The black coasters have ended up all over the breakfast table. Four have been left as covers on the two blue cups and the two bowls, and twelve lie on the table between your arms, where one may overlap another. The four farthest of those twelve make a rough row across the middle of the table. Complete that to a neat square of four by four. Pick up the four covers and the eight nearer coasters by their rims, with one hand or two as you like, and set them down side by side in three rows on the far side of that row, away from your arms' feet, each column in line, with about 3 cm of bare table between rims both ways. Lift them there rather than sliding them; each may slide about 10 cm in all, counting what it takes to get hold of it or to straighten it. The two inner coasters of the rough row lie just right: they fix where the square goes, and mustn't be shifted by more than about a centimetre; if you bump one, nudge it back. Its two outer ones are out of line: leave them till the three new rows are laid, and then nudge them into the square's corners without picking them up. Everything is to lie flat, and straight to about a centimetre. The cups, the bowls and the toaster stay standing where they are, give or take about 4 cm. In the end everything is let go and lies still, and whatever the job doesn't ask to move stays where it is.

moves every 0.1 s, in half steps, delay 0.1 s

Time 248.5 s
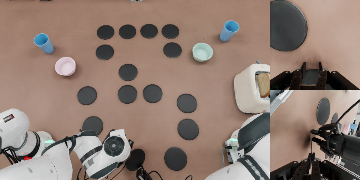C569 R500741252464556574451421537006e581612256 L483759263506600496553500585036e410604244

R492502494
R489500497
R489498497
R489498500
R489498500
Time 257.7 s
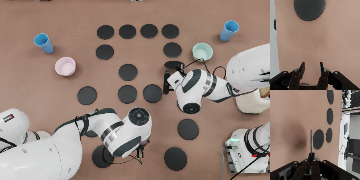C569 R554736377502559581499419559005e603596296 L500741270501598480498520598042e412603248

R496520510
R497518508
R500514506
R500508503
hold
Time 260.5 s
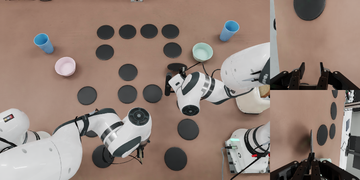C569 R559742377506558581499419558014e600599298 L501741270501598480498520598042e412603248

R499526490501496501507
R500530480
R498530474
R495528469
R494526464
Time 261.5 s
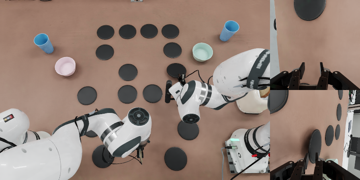C569 R559750369504558581498419558022e595601298 L500741270501598480498520598042e412603248

R504448452
R505448451499500499514
R505450451497494497514
R506462431490484490514 L502498514
R505474412486476486500 L505496526
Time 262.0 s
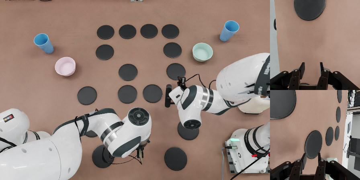C569 R558746361501559581494419559036e599598294 L501741270502598480498520598042e412603249

R503482395482470481500 L510494551
R500482387481468480500 L514490575
R501480394482470481500 L516488584
R500480401483472483500 L519486592
R501480405485472484500 L520486594
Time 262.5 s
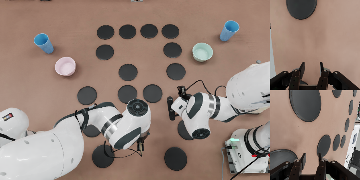C569 R556747346495566575476427564036e604595289 L502740280504598480498520598042e413603252

R499482407485472484500 L520486600500502506500
R502482424488476487500 L518492582501504507500
R502482424488476487500 L518496588504504507500e548534498
R501482419485476487500 L517500594507504510500
R499482412483474485500 L520500605507504510500
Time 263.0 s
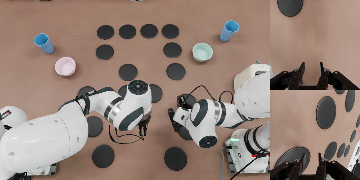C569 R555747331490574567459436565036e609592285 L505736296506597478498522598042e417604257

R499480426488478490500 L518504591507502510500
R498478425488476490500 L516504595505502511500
R498480419488474487500 L516504598504502510500
R498482411486472486500 L517502605504504510500
R498482425488476490500 L515504591504504510500
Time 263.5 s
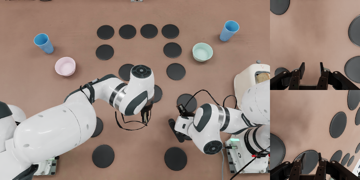C569 R554748319487579560446444563036e612591282 L508734310506598479498521598042e422607260

R498482419488474490500 L523504588503502511500
R498482411485470487500 L533506587503502511500
R495482408485470487500 L538508583503504511500
R494482401485468487500 L556512574503504511500
R494480398483466485500 L572514561503504511500
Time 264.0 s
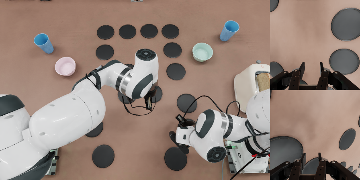C569 R553748305486585550432455558036e615590279 L513731323506598479498521598042e429612265

R494482404485466487500 L577518549503504511500
R494482401483466488500 L586524523503502511500
R493482399482466487500 L590528502503498511500
R494482404483468488500 L585530491503496511500
R493482402483466488500 L573534466503496511500
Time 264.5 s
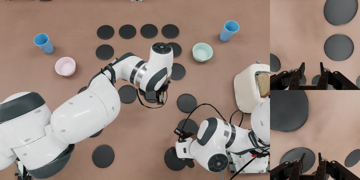C569 R552749286487592537417470546036e617590276 L529731325506598480501520598042e437621269

R493482399483464488500 L559538449501496513500
R492482405483466488500 L544538444500496511500
R491482409483466491500 L530538433500496511500
R489482411483468491500 L519538427501494510500
R488482412483468491500 L513538418501494510500
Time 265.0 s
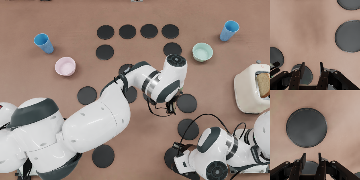C569 R551749272490596527408481533036e617590274 L537735314504598479502521598042e440626266

R488482429486474494500 L509532437503494509500
R485484426486474494500 L507536438504494507500
R482484423486474494500 L506538436506492506500
R481486413483470491500 L506542428506492506500
R481488425486476494500 L503538442506492506500
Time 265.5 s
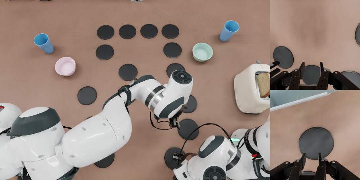C569 R551749259494598518402491520036e617590272 L540738298504598478502522598042e440627260

R481494427487476493500 L503538436504494507500
R482502429487476493500 L504538435504494507500
R483508425486474488500 L506540428504492507500
R485510435488478490500 L507538444506492506500
R486516444490482490500 L507542444506492506500
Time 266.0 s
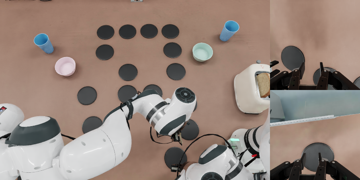C569 R550748248497599510400496507036e616590270 L541742283503598478501522598042e439628254

R486520453492486491500 L506544448506494506500
R487522460492488491500 L505544451506494506500
R487520463492488494500 L504542458506494506500
R487514469493490496500 L505536476504492504500e508534468
R486510474494494497500 L505536485504492504500e509536472
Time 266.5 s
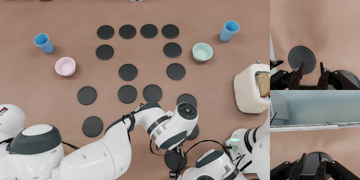C569 R550752244501600508400501500036e611592269 L542746271503597477501522597042e438630249

R486508477494496500500 L503538494507494504500
R488508478494496500500 L503538497508494506500
R486508480494496500500 L504534499507494504500
R486508480494496500500 L504532499507494504500
R485508478493496501500 L506530500507494504500
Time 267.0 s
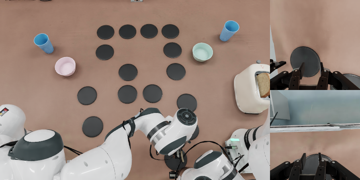C569 R550753243502600508400502500036e609592268 L542749269503597477501523597042e439632247

R484506480493496501500 L504532504507494504500
R484504480494496503500 L506536506507494504500
R485502481496496501500 L504534507507494504500e512540480
R483502483496496501500 L504530507507494504500e513538482
R483500483496496501500 L504526510507496504500
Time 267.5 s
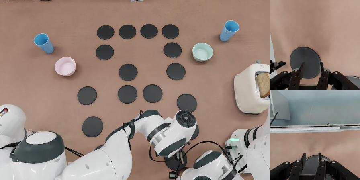C569 R549753242502600507400502499036e608593268 L542751267503597478500522597042e439633246

R488502484496496501500 L505522511508498506500
R492502488 L504518513507498504500
R497502494 L504516513507496504500
L503516509506496506500
L501514504503498506500
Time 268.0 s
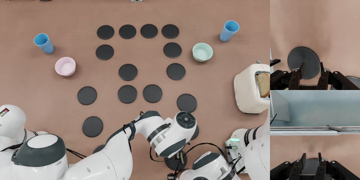C569 R548754241501600505400501497036e607593268 L543753269503598480499520598042e439635245

L500508500
hold
hold
L497494500
L497494500
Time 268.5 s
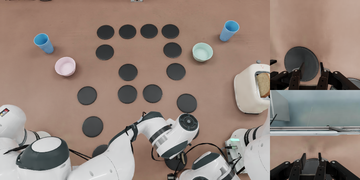C569 R548754241501600505400501498036e607593268 L543754269501598481499519598042e440638244

L497496500
L497496497
L497496497
L497496497
L499496499
L497496497
L497496497
L497496497
L497498497
L497500497
L496502498
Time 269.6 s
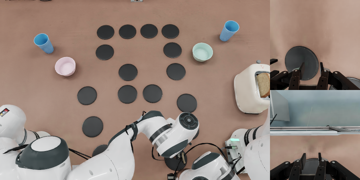C569 R548754241501600505400501498036e607593268 L544753269501598480498520598042e440637244

L496502498
hold
hold
hold
hold
